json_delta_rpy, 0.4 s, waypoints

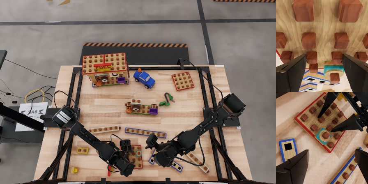R -215 -48 124, -3 64 -77, 63 61 48, 59. L -237 50 31, 3 -50 -86, 100 7 0, 45. Camera -296 6 1050, 42 1 -91, 0 -100 -1

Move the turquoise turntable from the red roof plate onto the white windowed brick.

{"right": {"position": {"x": -2.0, "y": 14.9, "z": -32.3}, "rotation": {"roll": -1.0, "pitch": 16.3, "yaw": -17.8}, "grip": 0.72}, "left": {"position": {"x": -0.1, "y": 0.2, "z": 0.0}, "rotation": {"roll": -0.1, "pitch": 0.0, "yaw": 0.0}, "grip": 0.40}}
